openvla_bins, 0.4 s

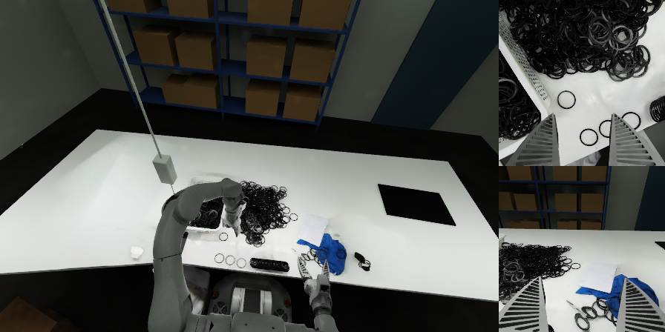R 302 458 1029, 10 -42 90, 99 10 -6, 119. L -105 364 1207, -10 66 74, 81 49 -33, 85. Camera 1280, 3 -69 -73

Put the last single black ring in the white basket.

128 128 128 128 128 128 252 130 160 159 126 127 114 188
